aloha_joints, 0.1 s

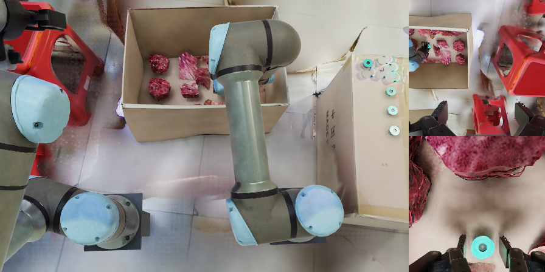R joints 95 -15 89 -164 -90 -77, 601 -79 26, -1 -1 -100, -99 13 1, 47. L joints 72 -127 112 -103 -82 -16, 368 322 814, 48 0 -88, 0 100 -1, 87. Camera -47 4 1377, 29 -1 -96, -4 -100 0
[1.262, -2.221, 1.958, -1.794, -1.438, -0.272, 1.00, 1.660, -0.259, 1.551, -2.871, -1.578, -1.338, 0.53]

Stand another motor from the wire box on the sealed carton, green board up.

[1.262, -2.221, 1.958, -1.794, -1.438, -0.272, 1.00, 1.660, -0.252, 1.547, -2.873, -1.579, -1.338, 0.53]
